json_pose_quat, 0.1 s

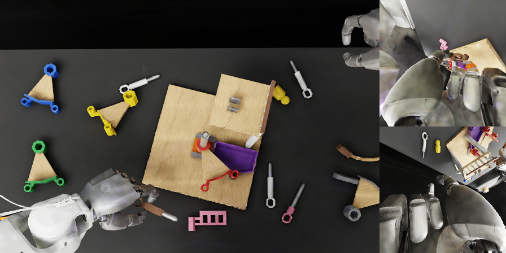R 583 -268 250, 1 26 -97, -100 6 0, 18, tips -47 -81 194, -43 -105 193, -26 -77 96, -8 -80 90, 10 -86 79. L 272 123 89, -17 -48 -86, 94 -34 1, 13, tips -44 84 190, -43 106 191, -25 79 99, -6 81 93, 14 87 84. Camera 260 33 1030, 20 0 -98, 2 -100 0
{"right": {"position": [0.583, -0.268, 0.250], "rotation": [0.094, -0.680, 0.722, 0.090], "gripper": 0.018, "thumb": [-0.047, -0.081, 0.194], "index": [-0.043, -0.105, 0.193], "middle": [-0.026, -0.077, 0.096], "ring": [-0.008, -0.080, 0.090], "little": [0.010, -0.086, 0.079]}, "left": {"position": [0.272, 0.123, 0.089], "rotation": [0.154, 0.789, 0.554, -0.214], "gripper": 0.013, "thumb": [-0.044, 0.084, 0.190], "index": [-0.043, 0.106, 0.191], "middle": [-0.025, 0.079, 0.099], "ring": [-0.006, 0.081, 0.093], "little": [0.014, 0.087, 0.084]}}

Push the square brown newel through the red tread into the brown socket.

{"right": {"gripper": 0.020, "thumb": [-0.046, -0.081, 0.194]}, "left": {"position": [0.272, 0.122, 0.090], "rotation": [0.153, 0.786, 0.558, -0.218], "gripper": 0.000}}
